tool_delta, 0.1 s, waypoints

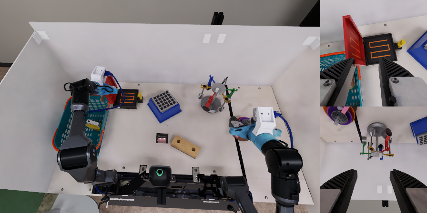R 326 595 283, 5 63 77, -100 2 5, 63. L -273 700 516, 11 81 58, 98 2 -21, 41. Camera 1077, -1 86 50, 100 1 0

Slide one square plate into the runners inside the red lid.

R500500501500500500501 L536570547484496520506
